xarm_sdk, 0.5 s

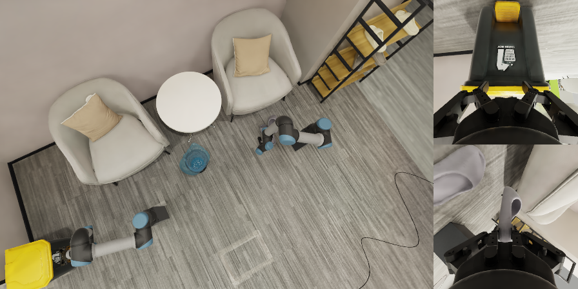R 206 -565 -324, 44 -86 -26, 63 9 77, 23. L 62 1660 -184, 18 89 -41, -98 19 0, 81. Camera -149 265 1869, 22 -11 -97, -46 -89 0
right.set_servo_cartesian([205.9, -564.6, -324.3, 108.3, 35.5, 38.1])
right.set_gripper_position(226)
left.set_servo_cartesian([62.3, 1660.4, -183.7, -179.4, 65.5, -100.4])
left.set_gripper_position(808)

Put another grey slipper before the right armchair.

right.set_servo_cartesian([158.7, -451.4, -467.1, 103.8, 4.2, 53.4])
right.set_gripper_position(0)
left.set_servo_cartesian([62.2, 1660.2, -184.0, -179.4, 65.5, -100.4])
left.set_gripper_position(805)
